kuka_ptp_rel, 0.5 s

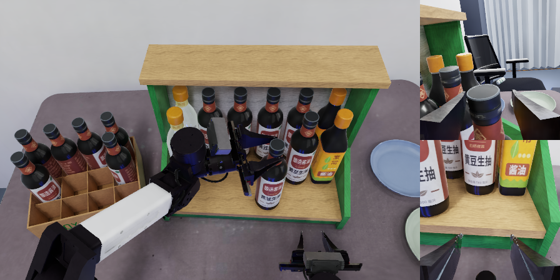R joints 46 66 5 41 45 13, 270 -195 102, 97 -1 -26, -1 -100 1, 46. L joints -34 107 78 33 46 4, 377 -95 306, 18 -98 5, -98 -19 -10, 46. Camera -21 3 871, 60 5 -80, 2 -100 -5

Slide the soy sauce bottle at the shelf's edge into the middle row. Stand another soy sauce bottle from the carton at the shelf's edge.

R: GRIP(46.2)
L: PTP_REL {A1 13.79, A2 -21.31, A3 -26.57, A4 7.50, A5 2.61, A6 -2.74}
L: GRIP(46.7)
